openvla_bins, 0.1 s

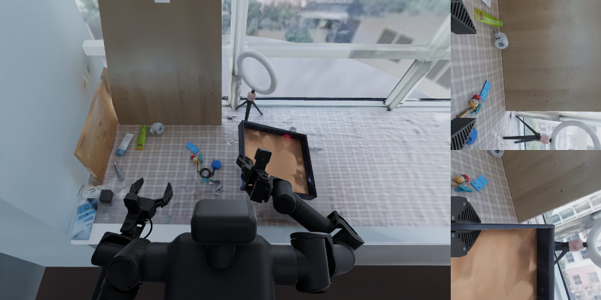R 73 38 1187, -24 -38 89, 93 17 32, 8. L -280 120 1127, 17 -66 73, 99 15 -9, 108. Camera 1215, 2 -53 -85

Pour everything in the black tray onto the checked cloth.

129 144 139 127 137 124 0 128 128 128 128 128 128 255
